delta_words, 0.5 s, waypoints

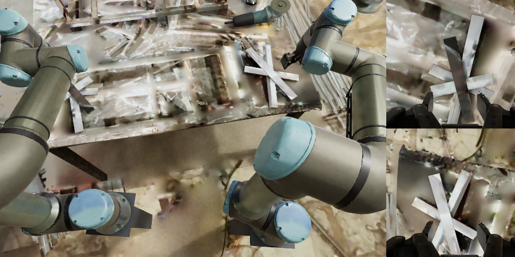R 390 785 601, -2 98 20, -94 5 -33, 64. L -499 810 564, -5 99 16, -88 4 -48, 65. Camera 1017, 1 92 39, 100 -1 0

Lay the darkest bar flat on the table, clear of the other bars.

R right 2 down 132 away 90 tipnear 11 ccw 14 tipright 2 close 1 L left 44 down 107 away 34 tipnear 9 ccw 14 tipright 3 close 1
